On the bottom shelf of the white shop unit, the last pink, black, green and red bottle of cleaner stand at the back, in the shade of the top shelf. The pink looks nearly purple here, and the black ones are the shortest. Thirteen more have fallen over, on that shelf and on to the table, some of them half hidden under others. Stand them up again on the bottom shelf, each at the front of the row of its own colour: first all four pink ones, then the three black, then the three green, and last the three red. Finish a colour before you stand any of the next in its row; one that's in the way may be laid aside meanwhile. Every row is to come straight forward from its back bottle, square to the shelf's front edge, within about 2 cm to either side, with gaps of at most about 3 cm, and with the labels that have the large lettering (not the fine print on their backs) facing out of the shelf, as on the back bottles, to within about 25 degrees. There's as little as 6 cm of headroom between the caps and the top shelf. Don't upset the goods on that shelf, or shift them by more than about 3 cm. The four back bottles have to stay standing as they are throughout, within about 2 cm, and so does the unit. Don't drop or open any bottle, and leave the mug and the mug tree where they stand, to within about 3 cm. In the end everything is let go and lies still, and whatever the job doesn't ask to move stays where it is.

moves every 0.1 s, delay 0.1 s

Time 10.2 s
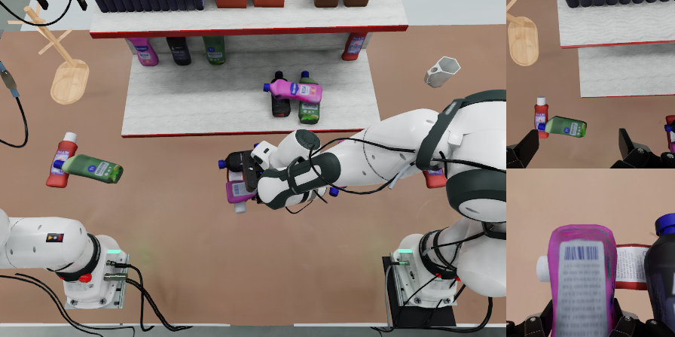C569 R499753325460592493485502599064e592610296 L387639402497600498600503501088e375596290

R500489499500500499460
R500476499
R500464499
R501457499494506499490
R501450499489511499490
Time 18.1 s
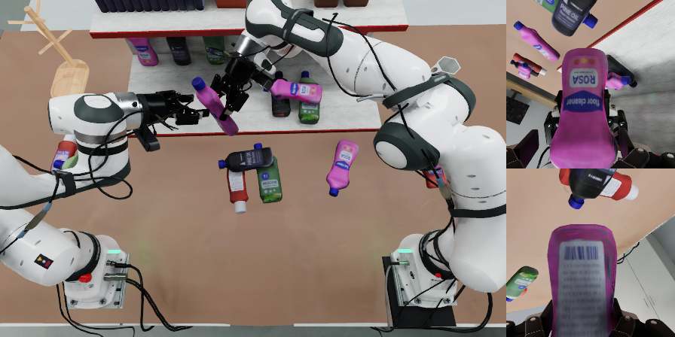C569 R471697365450554432561466429064e586637325 L467684367578549540441533574088e369595255

L513510516
L510508514
L509507513
L507504510
L506503508
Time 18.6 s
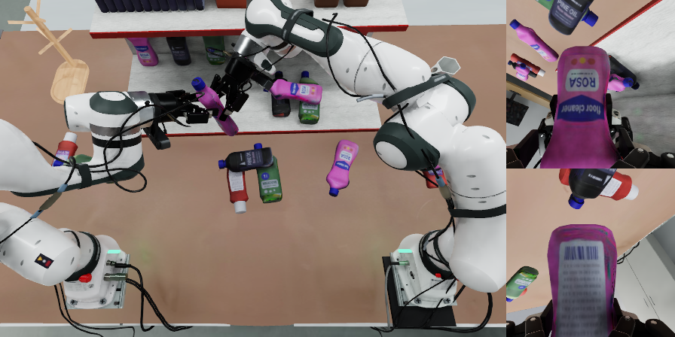C569 R471697365450554432561466429064e586637325 L472687370578549539441533574088e373594261

L504501508
L502501507
L500500508
L500500507
L500500507
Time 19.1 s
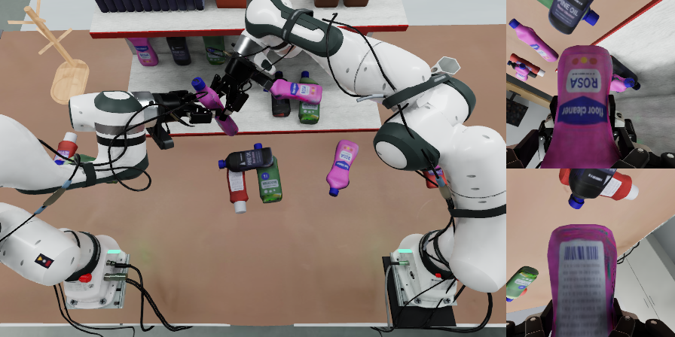C569 R471697365450554432562467429064e586637325 L473688370577549540441533574088e375594263

L500501507
L500501507
L500501505
L500501503500500500460
L500501502500500500460
L500500502500500500460
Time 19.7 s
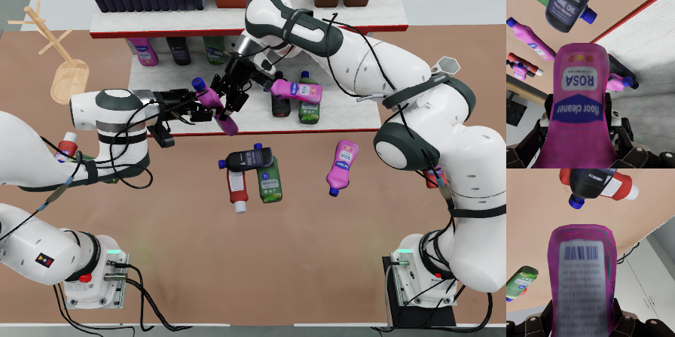C569 R471697365450554432562467429064e586637325 L473688372577549540441533573082e375594264

L502500501500501500460
R500500500500500500525 L501500500500501500460
R500500500500500500525 L501500500500501500460
R500500500500500500525
R501501501500500500517
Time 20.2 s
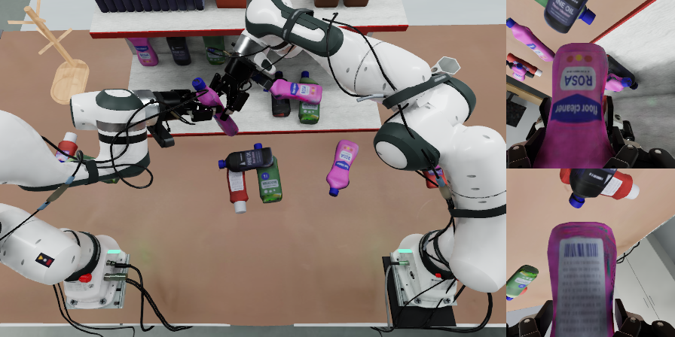C569 R471696365450553432562467429078e586636325 L473689372577550540440533573076e376594264

R505505502501500499500 L496490499
R507503503501500498500 L492485494
R511502505503500498500 L481480492499501499490
R514501507504500497500 L471474490497500498490
R519496513503500497500 L461474497492499496490
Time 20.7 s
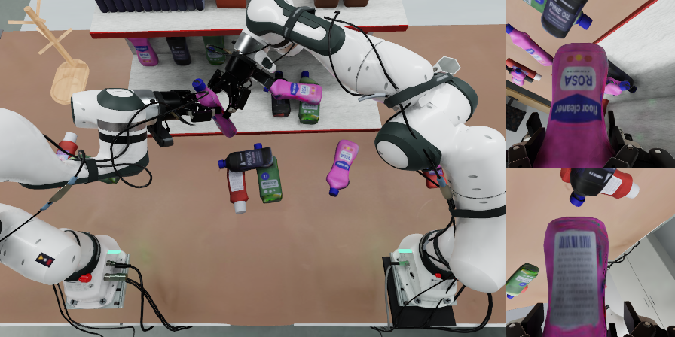C569 R471694365449554433562468428088e587635324 L472690372576552539441532574076e376594265

R524493517503500497500 L453476504489498494490
R531494523502504496500 L449483512488497491490
R537494527501509496500 L450490519487496489490
R543503528501515495500 L458496520488495486490
R545510526501520494500 L466500521488495485490
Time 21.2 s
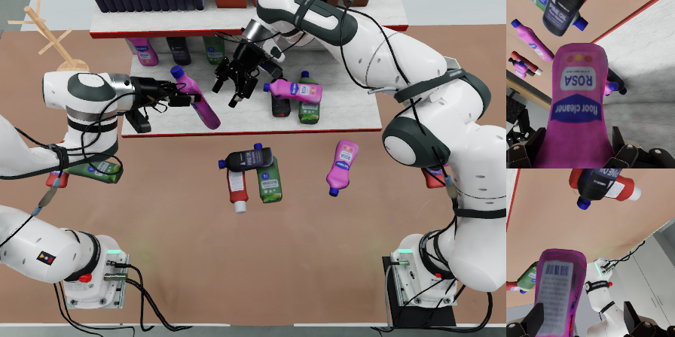C569 R477689373445556438557470423088e590631324 L457686379579551535441544568076e371594263

R547516521500523494500 L472507523489495484490
R547518515499524494500 L476511526489494484490
R548520511499523494500 L478513531490493484490
R548520511499522493500 L481513536492492484490
R546521511499521492500 L483513538494491485490
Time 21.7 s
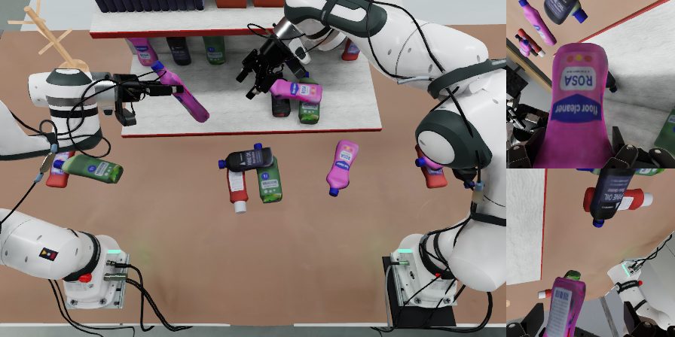C569 R493694384433561457530469410088e600617317 L443693389583542535445563555075e372594274

R545520513498520492500 L483514539495490487490
R542520514499519491500 L483516538495490489490
R541520515499518490500 L484516537495490491490
R540520517500517489500 L483515536496489494490
R540520517500515488500 L483515536497489496490
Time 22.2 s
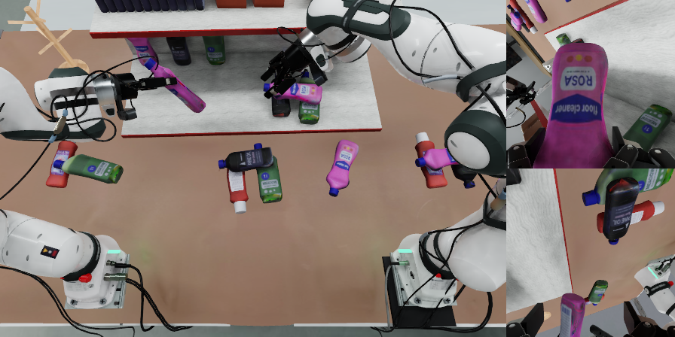C569 R508700391431567473506467406088e606609311 L435703403582538543444571543075e375596289

R541521518501513487500 L482515535498488500490
R541522519502511486500 L480517534498488503490
R541522521503509484500 L477517534499487507490
R541521522504507483500 L476516533499487509490
R540521523505505483500 L474515532499486512490
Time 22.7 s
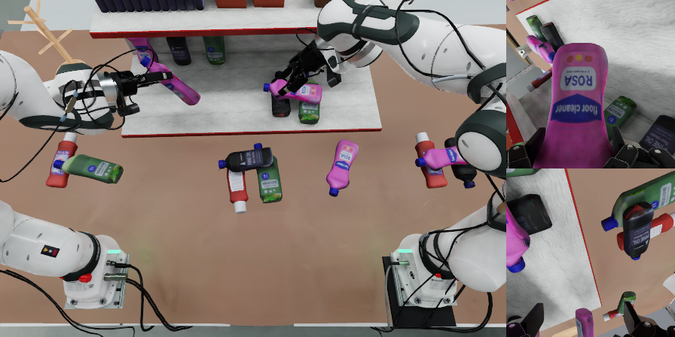C569 R521707398436575483489469406088e609607309 L427712414573543552436569533075e377598298

R539520524505504483500 L474514531500486514490
R538521526506503482500 L474512529500486517490
R537522528507501481500 L474510528501487518490
R535524531509499480500 L471507527501487520490
R533526534511497479500 L469504527501487522490
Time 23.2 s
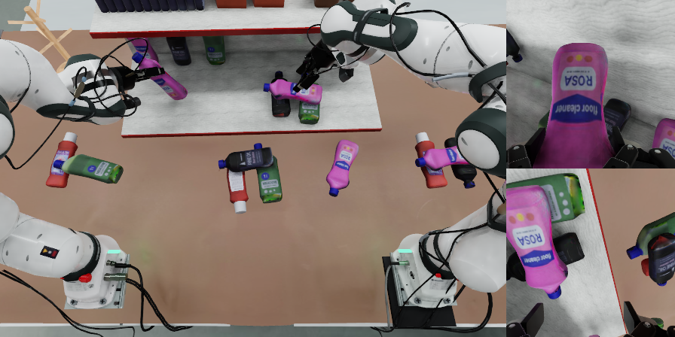C569 R536712407452587491480480404088e608608310 L413721426549559564416551518075e380601305

R529531537513495479500 L466501527502488523490
R525534540514493478500 L466498526502488524490
R512541534511494482500 L465495526503488524490
R501546528508496487500 L463493526503488525490
R497537521505498491500 L466492528503490524490
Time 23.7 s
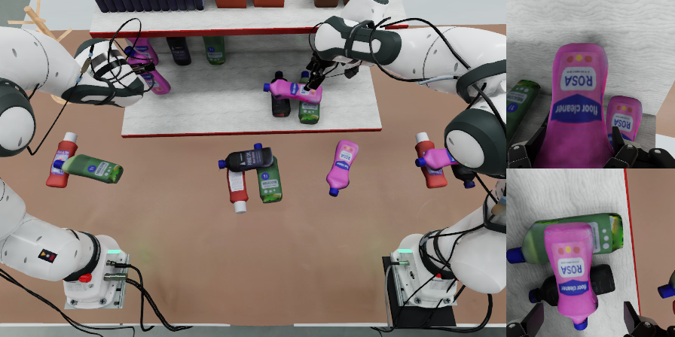C569 R544721414468595500483495402088e606609311 L400724434522568570403525506075e385605311

R498526518503498493500 L472491528502492522490
R499514516502498495500 L479491526502493519490
R499505515502498496500 L487493524501495513490e536519510
R500503513502498496500 L494494521501497508490
R501504512502498496500 L497494518500498503490
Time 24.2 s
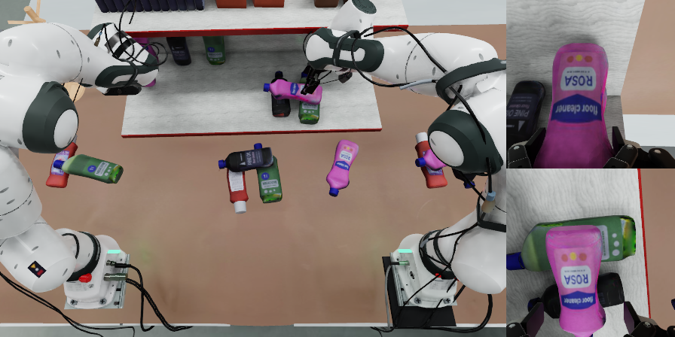C569 R543727416471596502484497401088e602613314 L392724442500569572400502498075e396612316

R502505510501499496500 L495492515
R501506508500500497500 L494489513e503504503
R501505504 L493488512e502502502
R500503501 L495488510
L498490509
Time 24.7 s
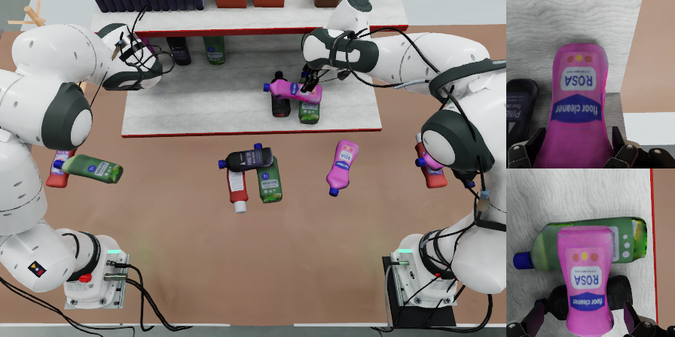C569 R543729420474597503485500401088e600615315 L391726448499569572400500498075e399616320

R500498498 L499490507
R501497497 L497489505
R501497497 L496488503
R501498497 L495487502
R500498497 L496487501
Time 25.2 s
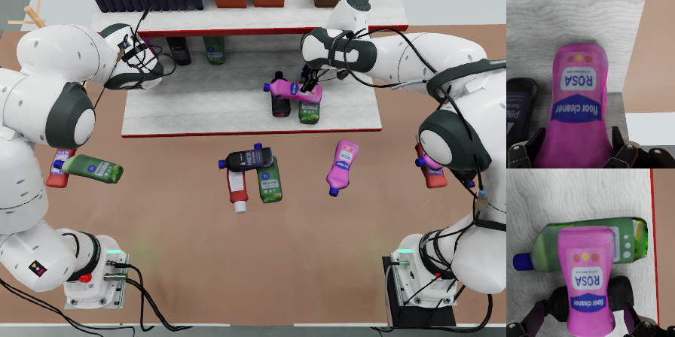C569 R543729420475597503485499401088e600616316 L391726449499569572400500499075e400617321

R500498497 L496487501
R500498497 L497488501
R500498497 L499490499
R500498497 L500493498
R500498497 L501495497
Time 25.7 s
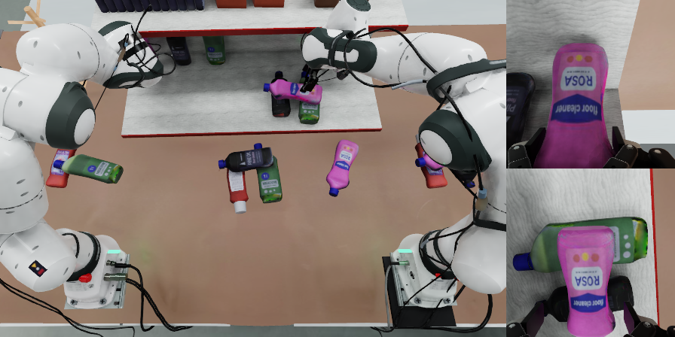C569 R543729420475597503485499401088e600616316 L390724450497569572400500496075e400617321

R500498497 L501496497
R501498497 L501497497
R501499497 L501498496
R501500498 L501500496
R501501498 L501501496
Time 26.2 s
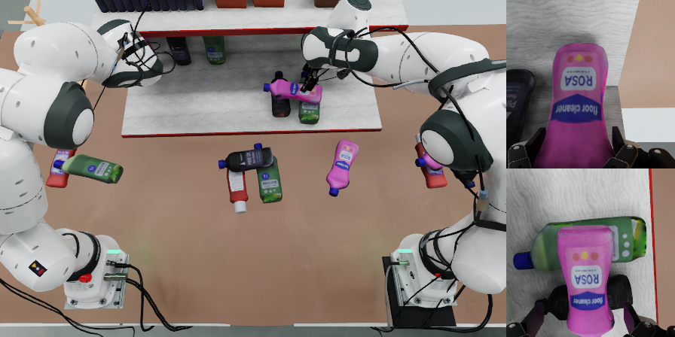C569 R543728419474597503485499401088e600615315 L390723451497569573400500496075e399617321

L501502496
L501502497
L501501498
hold
hold
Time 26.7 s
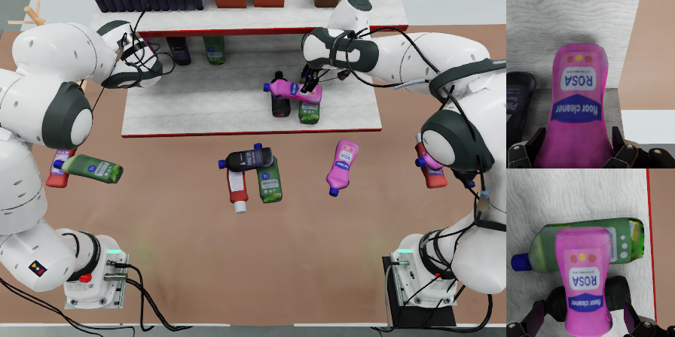C569 R544729419474597503485499401088e600615315 L390723449497569572400500496075e399616320

hold
hold
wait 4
R499505503 L499502507
R498510505 L498504514
R496519507 L498507518
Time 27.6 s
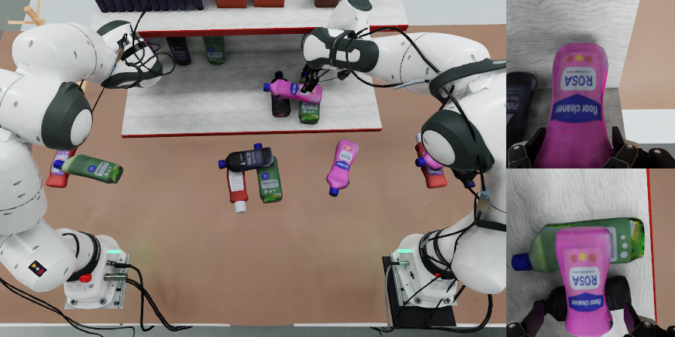C569 R543729419474597503485499401088e600615315 L391723450498569572400499498075e399616321

R494527511501499500500 L497509521
R493533512 L496510523
R492537512 L495512524
R491535513 L497515522
R491532513 L499518520500497500490
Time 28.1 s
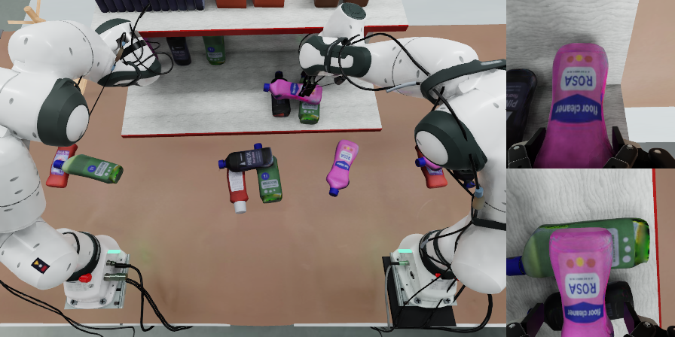C569 R543736418476597503485500401088e598618317 L391723453500569573400500499075e397617322

R491523514500499503500 L499517517500497500490
R491520514500499504500 L499517515500497500490
R491518514500499504500 L497516514
R491515513500499504500 L497514514500497499490
R491516513500500503500 L496512514501497499490
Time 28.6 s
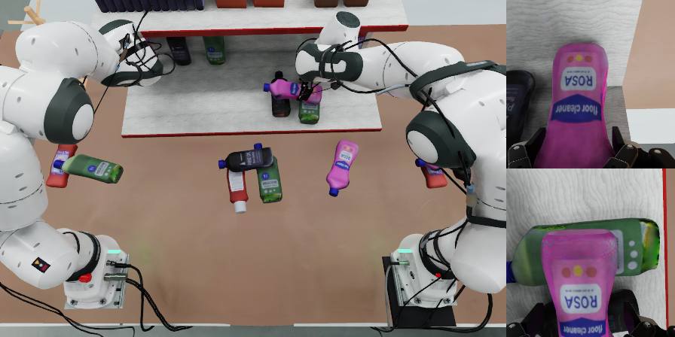C569 R542742419476597503485500401088e596621319 L391726454499569572400500499075e398619324

R491516513500500503500 L496512514501497500490
R490515510500500503500 L496511512501497500490
R490515507500500503500 L496511509500497500490
R491514504500500503500 L498511506500497500490
R492512505500500503500 L498510506500497500490
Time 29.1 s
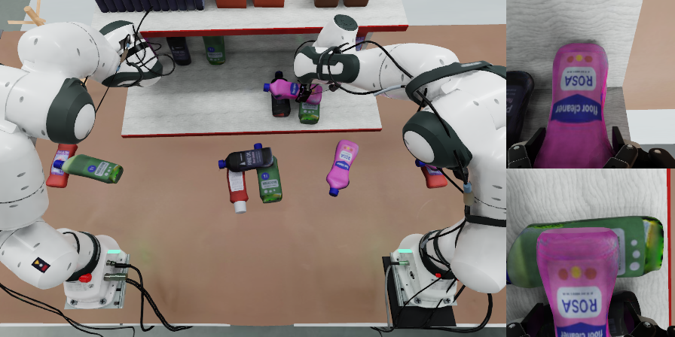C569 R540744419476597503486500401088e595622320 L391727455500569572400500499075e398620325

R494510506500500503500 L498510506500497500490
R495509507500500503500 L498510506500497500490
R496509507500500503500 L497510506500496500490
R496509507500500503500 L497510506500496500490
R496509506500500503500 L497509507500497500490
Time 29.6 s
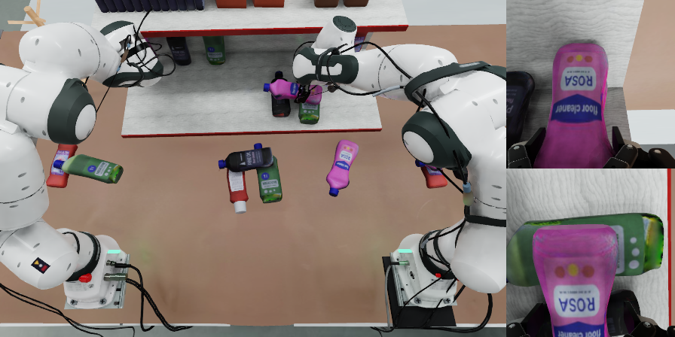C569 R540744418476597504485500401088e595622320 L391727454499569572400500498075e399620325

R497509506 L499507507
R498507506 L499503507
R497504506 L499501504
R497500505
R497498503 L498501498
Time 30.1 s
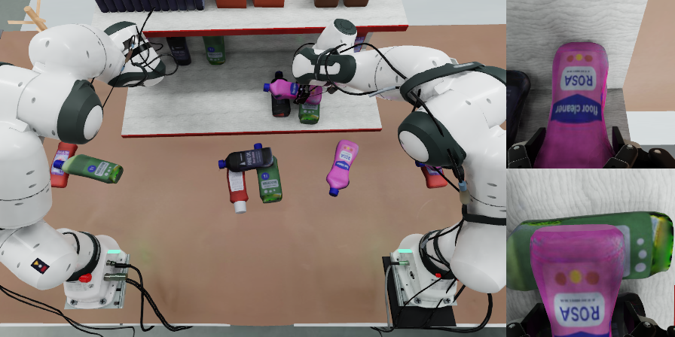C569 R539747420474596504486500401088e594624321 L391729457498568573400500497075e400622326

R498497500 L498501497
R500498498 L498501497
R501499497 L498501497
R501499497 L498501497
R501499497 L498501497
R501500497 L498501497
R501499497 L499501497
R501499497 L499501497
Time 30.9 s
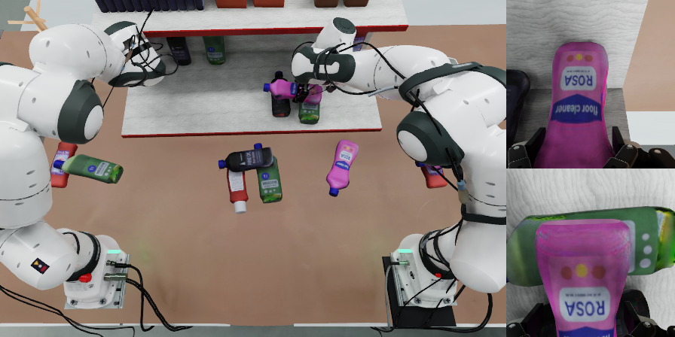C569 R538747421474596504486500401088e594624322 L391729457498568573400501497075e400622327

R501499498 L499501498
R501499498 L499501498
R501499499 L499501498
R501499499 L499501498
R501499499 L499501498500500500514
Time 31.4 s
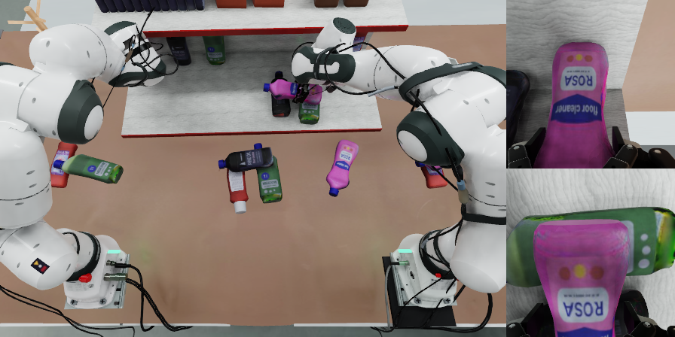C569 R539747420474596504486500401088e594624322 L390729457498569573400500496075e400622327

L499500498500500500513
L499500498500500500513
L500500499500500500508
R501500499 L503501497500501498500
L504502493499500498500
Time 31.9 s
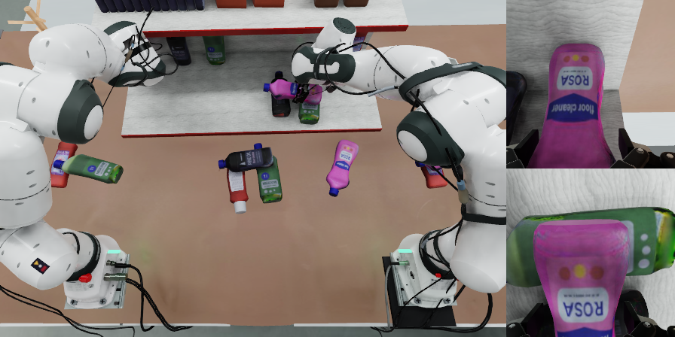C569 R539747420474596504486500401088e594624322 L389729456496569572400500495088e400622327

L505504489499499497500
L507505485498499496500
R501501499500500500460 L506496479499500497500
R501501499500500500460 L505486474
R500501499500500500460 L510476467501503493500
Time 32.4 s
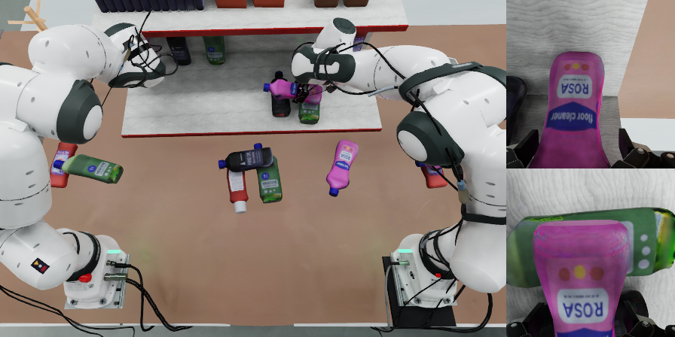C569 R539747420474596503486500401077e594624322 L389731453496570571400502493088e399621325

R500500500500500500460 L514470461502505488500
R500494500500500500460 L524472458503508481500
R500488500500500500460 L531477457503510476500
R500475500500500500460 L539481459503511473500
R500461500 L543484462502511472500
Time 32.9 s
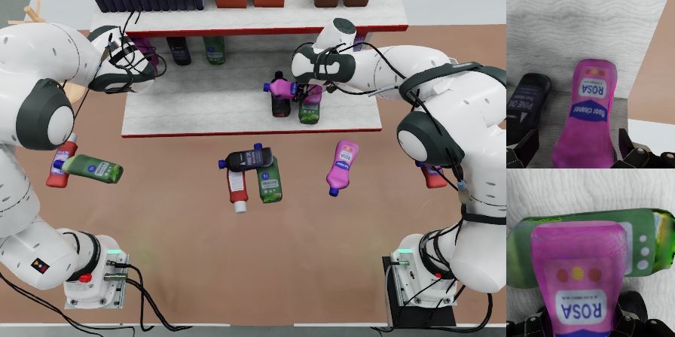C569 R539747420474596503486499401064e595623321 L395723442512568572402520498088e392610315

R503448496502496498490 L543486467501510473500
R506440492503492496490 L542488470500509475500
R508441488503490494490 L538490474500508479500
R509443482504488493490 L535489477499508480500
R509445480505487492490 L534488479499508481500
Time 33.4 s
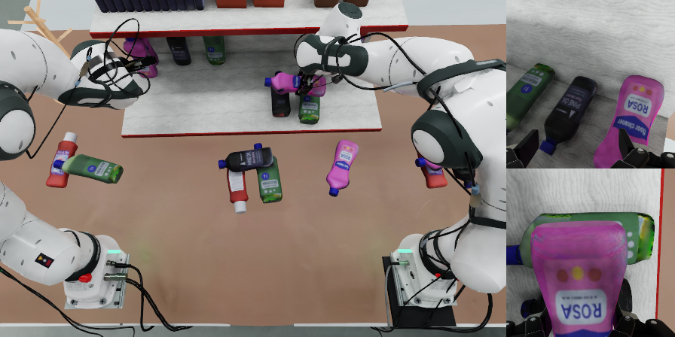C569 R540731417476597501495500400064e599617316 L407719434536560572412546506088e384603307

R510446479506486492490 L534487479498508480500
R508458484505489494490 L526489482498507485500
R507457485507489493490 L526489482497507485500
R507456485509489492490 L528487481497507484500
R506450484511488491490 L532486480497508482500
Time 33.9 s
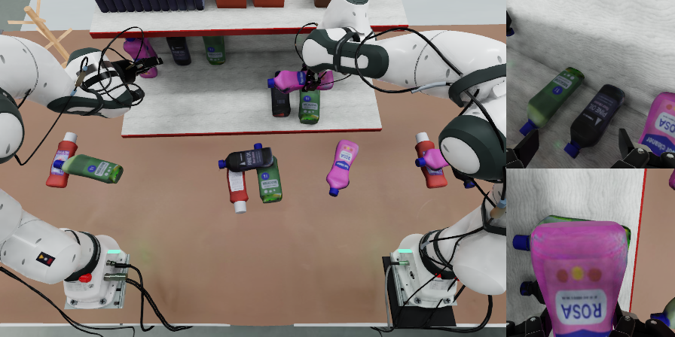C569 R543718411483598503510505401064e605608308 L415716430551553568422562510088e382601305

R503458487509491494490 L525488482497507486500
R501454485510493494490 L525488481496507486500
R501452486512494492490 L527486480496507484500
R501447485515494491490 L531484478495508482500
R495443483517495491490 L535483475494509480500
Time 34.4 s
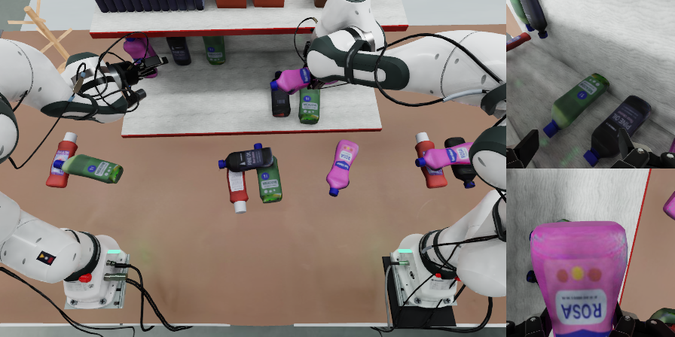C569 R544705405492599513523515404063e611602300 L423712427563544564435575513088e381601303

R491440483519496491490 L538481473492510479500
R492450487516498494490 L532484476493509482500
R490452489517500493490 L533482475492510481500
R489453491519502491490 L536480474491511479500
R484451493523504489490 L540478472489512477500
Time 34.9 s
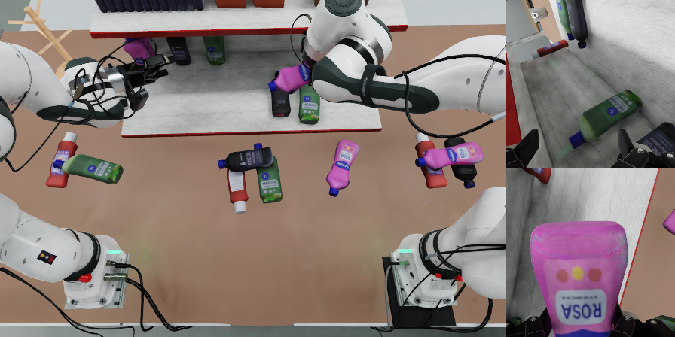C569 R541690399503595531530529409063e617598292 L435707421577531556455588513088e380600303

R477449491525506489490 L542478471488513477500
R473449492526508489490 L542479471487513477500
R472449496526509488490 L542480472486514478500
R472450501526511487490 L542482473485514479500
R471452506526512487490 L542484474484515480500
